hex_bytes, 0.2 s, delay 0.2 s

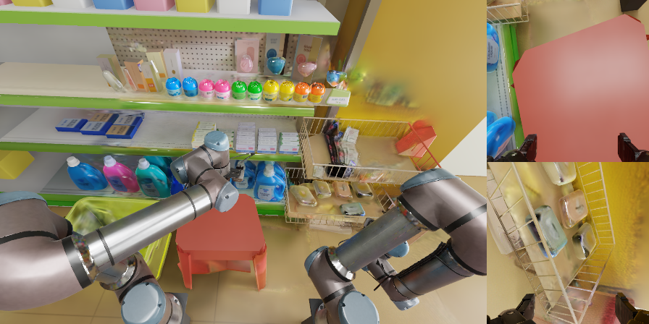R 693 941 520, 42 62 67, 33 -79 52, 87. L -72 746 511, 0 100 0, -18 0 -98, 88. Camera 1320, 2 72 69, 100 -2 0

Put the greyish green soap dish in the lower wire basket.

done
